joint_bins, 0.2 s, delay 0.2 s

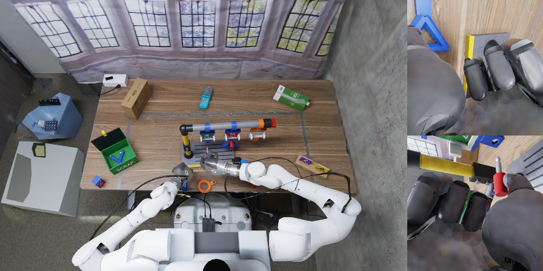R joints -28 -67 -56 -139 -110 22 1, 420 31 180, 83 21 -52, 9 -96 -25, 15, tips -49 -148 236, -47 -173 236, -21 -141 139, -5 -146 136, 10 -155 126. L joints 82 59 15 -142 81 -3 -41, 350 175 66, 26 39 -88, 86 -52 2, 80, tips -57 118 230, -58 213 230, -19 148 133, 3 148 132, 18 157 122. Camera -38 34 1387, 43 1 -90, -1 -100 -2

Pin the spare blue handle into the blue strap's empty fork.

128 128 128 128 128 128 128 0 128 128 128 128 128 128 128 128 128 128 128 128 128 128 128 127 128 132 127 132 126 127 216 128 128 128 128 128 128 128 128 128 128 128 128 128 128 128
